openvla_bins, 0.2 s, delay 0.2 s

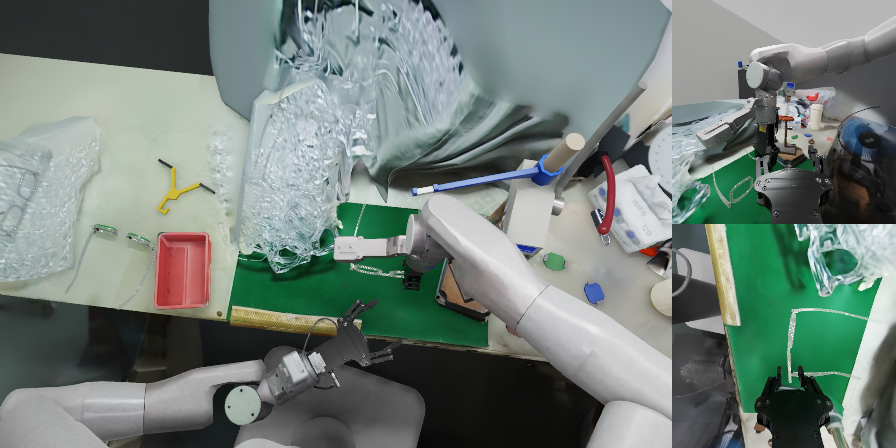R 138 93 969, -4 29 96, 8 -95 30, 30. L 77 167 832, 86 -51 1, 49 81 -31, 69. Camera 1003, 0 -29 -96

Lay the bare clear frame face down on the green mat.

128 127 127 128 128 128 0 128 128 128 128 128 128 255
